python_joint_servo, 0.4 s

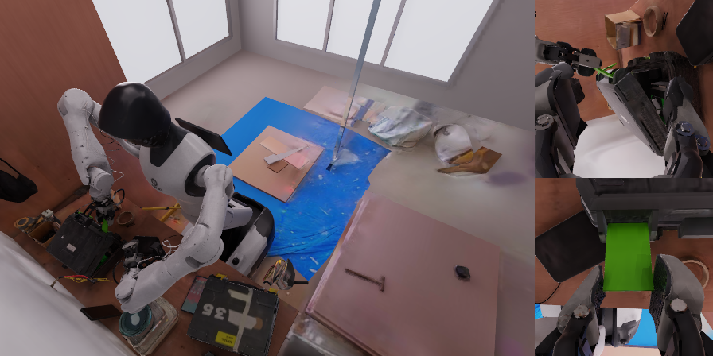R joints -102 59 113 -137 80 37 13, 328 -194 226, 34 2 -94, 6 -100 0, 37. L joints -16 -58 34 -75 95 22 78, 351 39 248, -55 -76 -35, 13 33 -93, 65. Camera 473 769 1278, -55 -34 -76, -53 85 0
right.servo_j([-1.775, 1.038, 1.965, -2.399, 1.389, 0.646, 0.230])
right.gripper.move(0.037)
left.servo_j([-0.282, -1.020, 0.596, -1.315, 1.659, 0.391, 1.355])
left.gripper.move(0.065)

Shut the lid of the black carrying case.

right.servo_j([-1.898, 1.038, 1.938, -2.444, 1.404, 0.639, 0.095])
right.gripper.move(0.018)
left.gripper.move(0.066)
